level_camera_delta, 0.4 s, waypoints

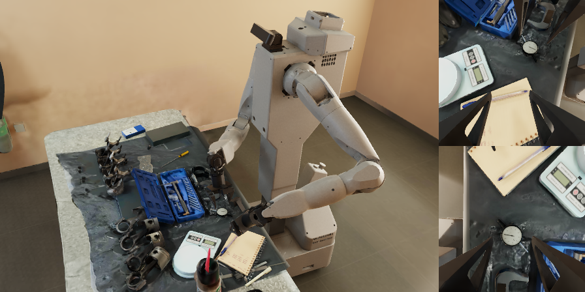R 13 1223 1320, 16 92 -35, -92 1 -40, 71. L 73 1207 1171, -46 76 45, 71 2 70, 69. Camera 1295, 0 56 83, 100 0 0

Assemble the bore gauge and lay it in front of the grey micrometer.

R380499541477503493453 L492505524500500500501
